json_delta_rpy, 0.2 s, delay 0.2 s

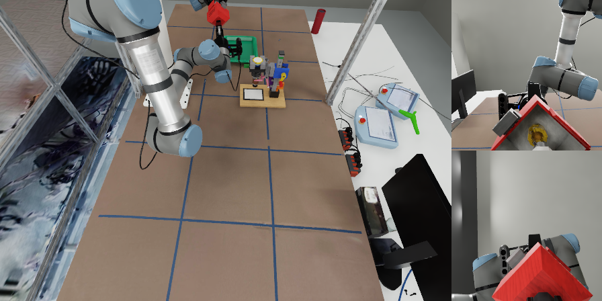R 310 44 419, -14 96 25, 5 26 -97, 23. L 292 156 448, 15 -96 -23, -98 -12 -14, 28. Camera 410 -1103 1005, -3 57 -82, 100 6 1

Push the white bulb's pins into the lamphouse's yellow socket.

{"right": {"grip": 0.00}, "left": {"position": {"x": 0.4, "y": -2.8, "z": -0.4}, "grip": 0.00}}
